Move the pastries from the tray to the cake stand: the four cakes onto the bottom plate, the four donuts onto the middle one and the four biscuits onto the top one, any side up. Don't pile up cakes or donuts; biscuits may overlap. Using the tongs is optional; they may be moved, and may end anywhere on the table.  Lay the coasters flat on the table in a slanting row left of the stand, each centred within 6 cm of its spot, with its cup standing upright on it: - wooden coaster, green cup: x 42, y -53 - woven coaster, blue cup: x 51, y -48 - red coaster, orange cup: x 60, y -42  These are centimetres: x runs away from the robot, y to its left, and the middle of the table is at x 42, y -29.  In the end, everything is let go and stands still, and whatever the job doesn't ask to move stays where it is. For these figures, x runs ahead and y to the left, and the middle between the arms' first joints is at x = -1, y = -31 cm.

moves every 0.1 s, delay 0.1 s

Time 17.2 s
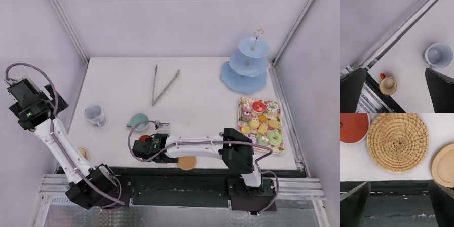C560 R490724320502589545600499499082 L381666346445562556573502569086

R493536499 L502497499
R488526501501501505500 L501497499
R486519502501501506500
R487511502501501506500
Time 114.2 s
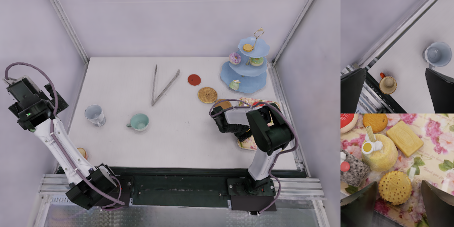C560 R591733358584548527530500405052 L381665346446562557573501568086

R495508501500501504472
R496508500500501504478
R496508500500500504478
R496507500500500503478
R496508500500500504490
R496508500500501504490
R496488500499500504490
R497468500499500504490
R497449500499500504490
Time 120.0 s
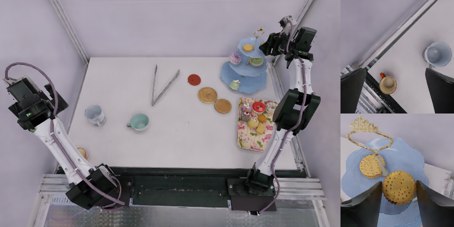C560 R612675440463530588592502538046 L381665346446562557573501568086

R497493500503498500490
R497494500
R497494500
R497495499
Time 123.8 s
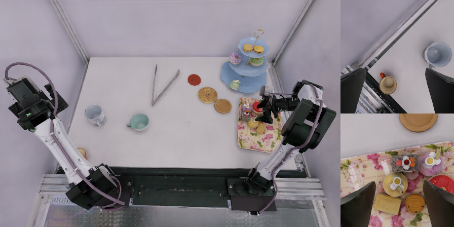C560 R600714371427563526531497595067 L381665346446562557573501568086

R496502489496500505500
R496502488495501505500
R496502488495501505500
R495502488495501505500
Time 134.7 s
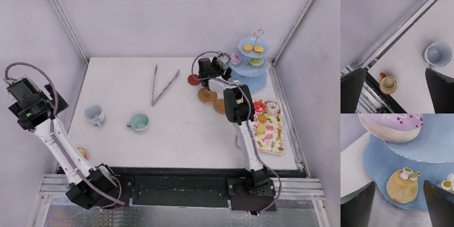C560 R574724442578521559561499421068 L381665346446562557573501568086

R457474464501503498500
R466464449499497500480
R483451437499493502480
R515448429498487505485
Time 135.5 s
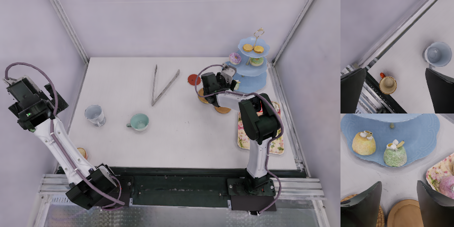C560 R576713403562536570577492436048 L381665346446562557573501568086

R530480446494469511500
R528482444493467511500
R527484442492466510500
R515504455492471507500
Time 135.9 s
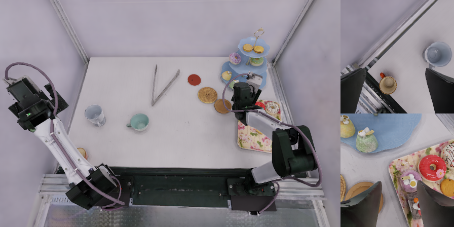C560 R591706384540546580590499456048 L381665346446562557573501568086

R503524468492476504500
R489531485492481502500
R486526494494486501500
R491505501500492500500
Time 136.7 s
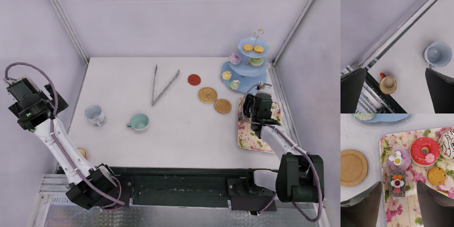C560 R593712375521554581597501474048 L381665346446562557573501568086

R499498502503499499500
R500497502503499499500
R500497503503499499500
R501497503503499500500
R500497503503499500500
R500497503503499500500
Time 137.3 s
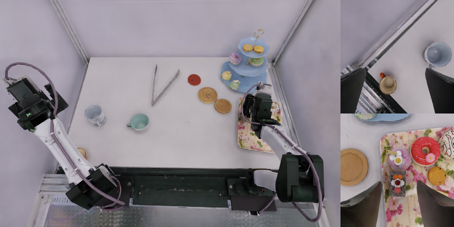C560 R593712375521555581597500475048 L381665346446562557573501568086

R500497503503499499500
R500497503503499499500
R500497503503499499500
R500497503503500499500
R500497503503500499500
R500497502
R501498501
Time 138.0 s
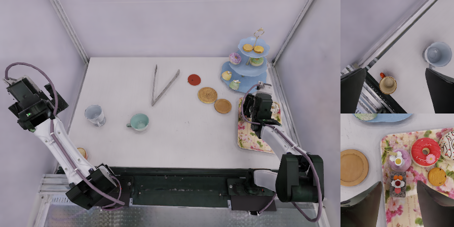C560 R593712376521554582597500475048 L381665346446562557573501568086

R502498501
R502498501
R502498501
R501498501
R502498501
R501514502
R500530502502503500500
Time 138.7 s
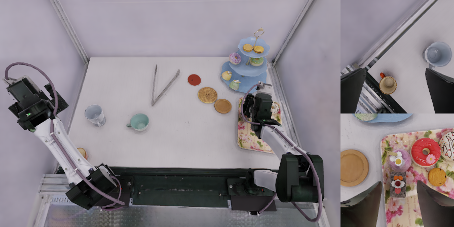C560 R593712376521553582597501475048 L381665346446562557573501568086

R499542502501504499500
R499542503502505499500
R499524508506504500500
R500510511509504500500
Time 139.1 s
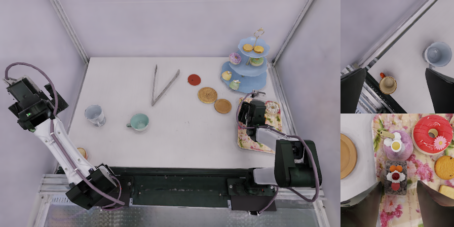C560 R592729373522559577597498474048 L381665346446562557573501568086

R501502512510503500500
R501503510509503500500
R500502507507502500500
R500499505505502500500
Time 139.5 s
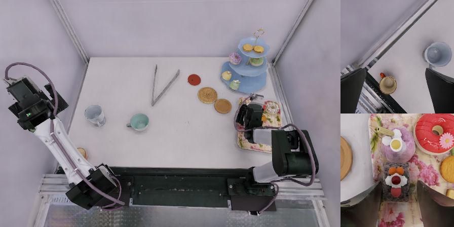C560 R593732375524555580596498472048 L381665346446562557573501568086

R498497503504501501463
R498497502503501501463
R498498502502501501473
R498498502502501501481
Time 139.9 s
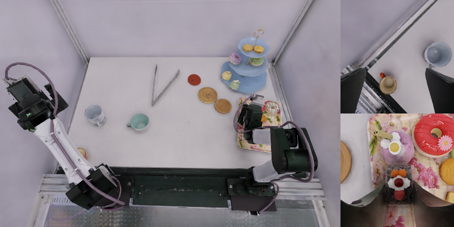C560 R593732376525553581596499472031 L381665346446562557573501568086

R498498502502501501481
R498498502502501501482
R498498502
R498498502
R498479501
R499460501
R500441501
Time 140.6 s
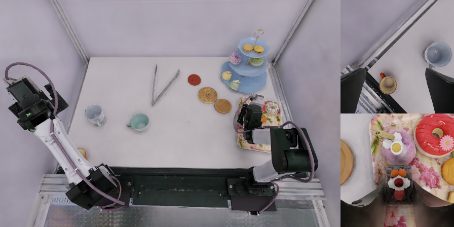C560 R592730375524554581596500472030 L381665346446562557573501568086

R501428504
R506436504500497500490
R512451501497494499490
R529481511501485498490
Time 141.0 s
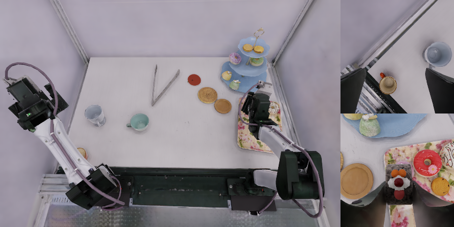C560 R593706380523545586596503473030 L381665346446562557573501568086

R543499525507477497490
R549511538514468497490
R544512548520461496490
R530503556525459495490
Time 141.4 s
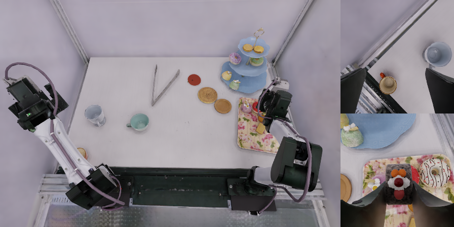C560 R613715385512545588598507483030 L381665346446562557573501568086

R522486565530460493490
R506474571529468492490
R496473568524476491490
R488479559516484492490
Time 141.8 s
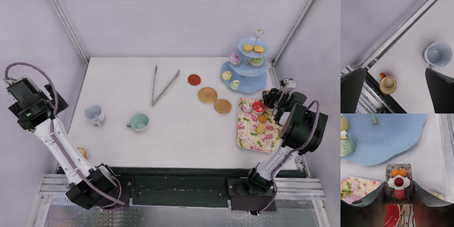C560 R622720403488528595599508510030 L381665346446562557573501568086

R484485554511489494490
R487490545507493496490
R492494537505496497490
R497499527503498498490
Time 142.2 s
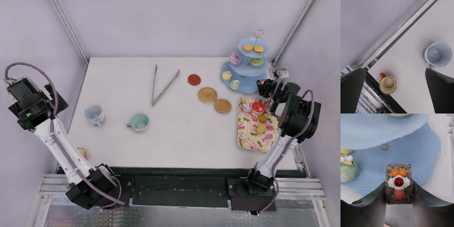C560 R617720418480522595598503520030 L381665346446562557573501568086

R500502522503500498490
R501500515503500498490
R502497510503500499490
R502491507503500499490
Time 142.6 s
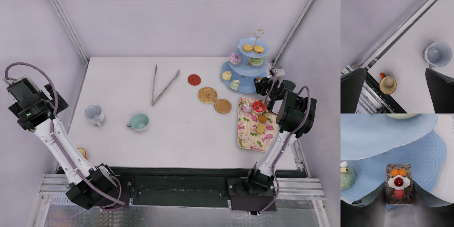C560 R616723421480523595598503520030 L381665346446562557573501568086

R503487507503500498490
R502488506503499498490
R502488506503499498490
R502488506503499499490
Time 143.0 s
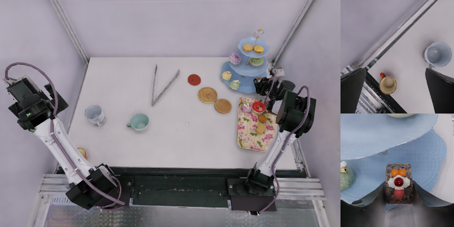C560 R616723422480522595598503520030 L381665346446562557573501568086

R502488506503499499490
R502488506503499499490
R502489506503499499490
R502488506503499499490
R502490505
R501493503
R501493503
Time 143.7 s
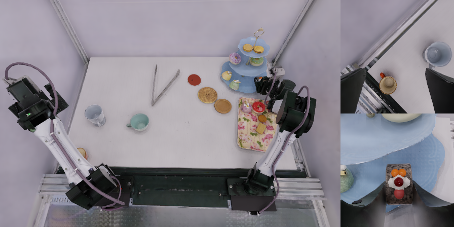C560 R617722423480521596598502520030 L381665346446562557573501568086

R501493503
R501493503
R501494503
R501493503
R501494503
R500495502
R500495502
R500495502
R501495502
R500495502
R500496502
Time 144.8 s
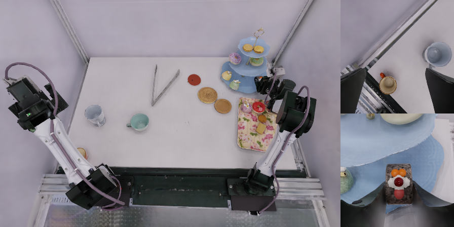C560 R617721423480521596598501520030 L381665346446562557573501568086

R500496501
R500497501
R500500501
R500504501
R500507501501499499520
R500511501500499499520
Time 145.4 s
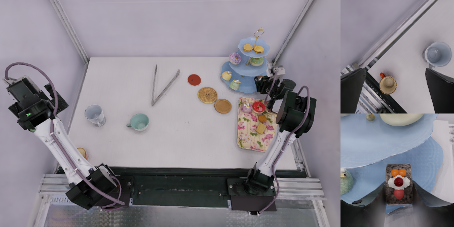C560 R617721423481520596598501520031 L381665346446562557573501568086

R500510500500499500518
R499506500
R499502500
hold
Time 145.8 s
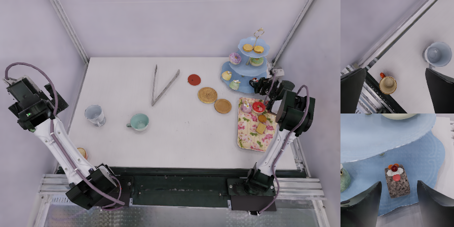C560 R617723423481520596598501520049 L381665346446562557573501568086

hold
R499502499
R502499488
R504496476
R507488459
R508476446
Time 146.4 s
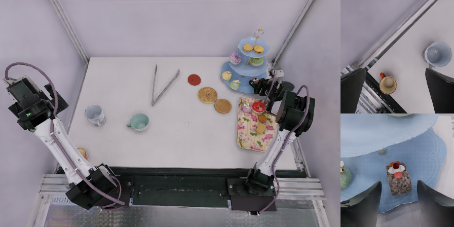C560 R616726419480522595598503520049 L381665346446562557573501568086

R504460445501509499518
R495456447499519499518
R483469458495529500513
R477483469491537503500
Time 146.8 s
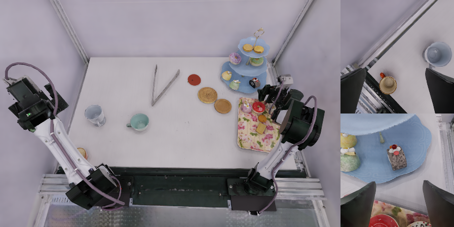C560 R616712403492520598600501507067 L381665346446562557573501568086

R480497475488544505500
R488508472485550507500
R496511467484554507500
R500510463484556506500
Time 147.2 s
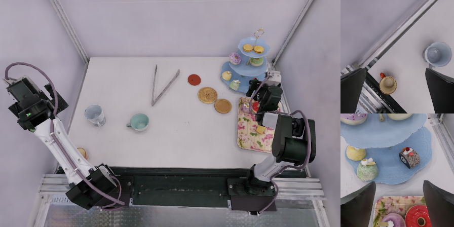C560 R602707400523527593597505475067 L381665346446562557573501568086

R502505463485557504500
R501498463487557502500
R506509464488549500500
R510529463487540499500
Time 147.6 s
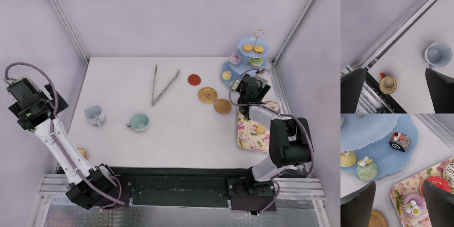C560 R593703399557537573576510436067 L381665346446562557573501568086

R517537463487528497500
R517528468489518496500
R513509478494511495500
R510501485496507496500
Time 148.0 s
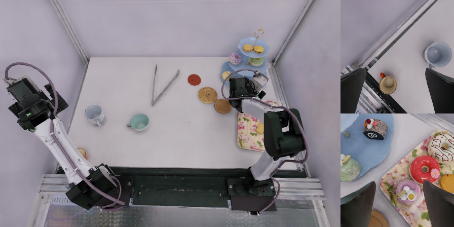C560 R595712393569544557562504422067 L381665346446562557573501568086

R508500487496505496500
R507500489496504496500
R507500490496504496500
R507499490496504495500
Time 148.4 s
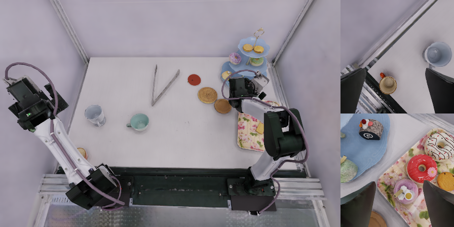C560 R596712392570544556561504421067 L381665346446562557573501568086

R507499490496504495500
R507499490496503495500
R506499491496503496500
R506500491496503496500
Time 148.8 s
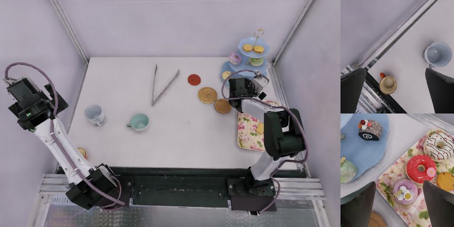C560 R596712392570544556561504421067 L381665346446562557573501568086

R506500491496503496500
R506499491496503496500
R506499491496503496500
R506500491496503496500
R506500491496503496500
R506499491496503496500
R506500491496503496500
R506499491496503496500
R506499491496503496500
R506499491496503496500
R506499491496503496500
R506499491497503496500
R505499492497503496500
R504499494498502497500
R503500495
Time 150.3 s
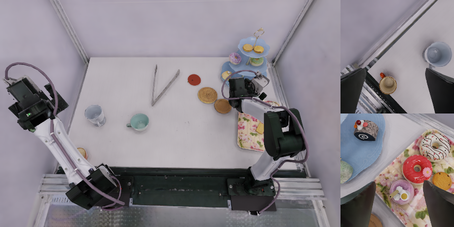C560 R597712391572543554559501419067 L381665346446562557573501568086

R502499496
R502500497
R502513497
R502527497
R502540497499502497500
R502550495498502497500
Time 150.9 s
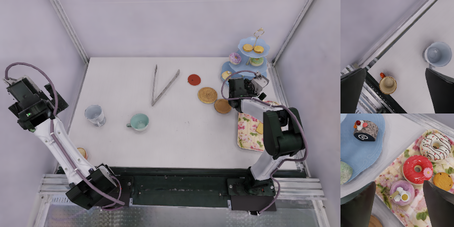C560 R597717391573543553559501419067 L381665346446562557573501568086

R501541495499502497500
R501527497
R502516498503501499500
R502515498503501499500
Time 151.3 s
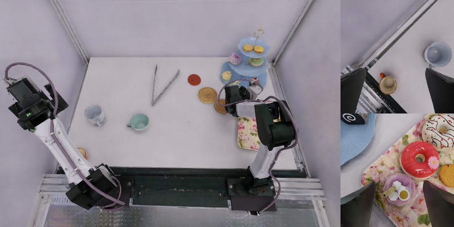C560 R597727391574543552559499419067 L381665346446562557573501568086

R503519495
R503522494
R503517493
R503511493
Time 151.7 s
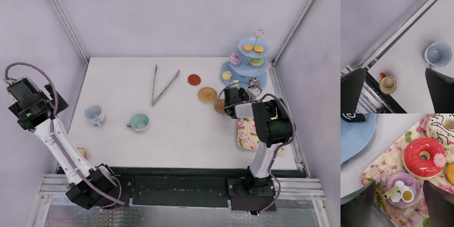C560 R597731391574542553559500419067 L381665346446562557573501568086

R503506493499501499463
R503506493499501498463
R503506492498501498473
R503506492498501499480
